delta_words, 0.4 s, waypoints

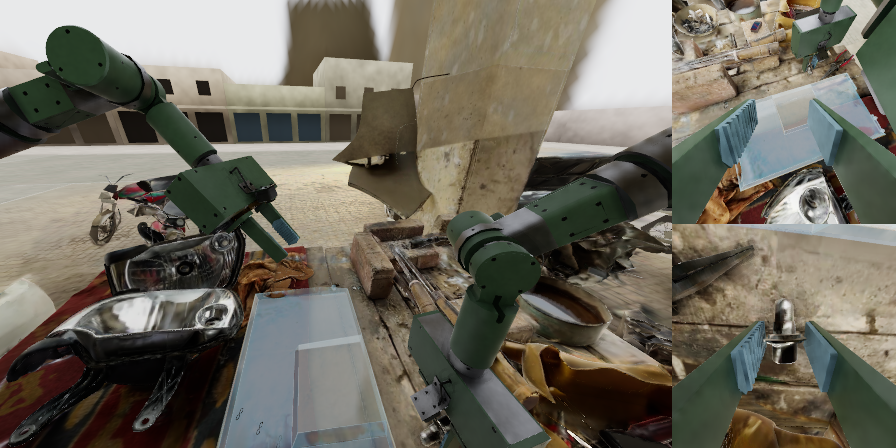R 155 405 167, 0 100 0, -25 0 97, 35. L -84 179 310, 63 76 -12, -17 -1 -99, 48. Base. Camera 430, 0 42 91, 100 0 0

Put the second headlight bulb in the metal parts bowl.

R left 3 up 100 away 3 tipaway 0 close 35 L right 0 tipaway 0 close 1
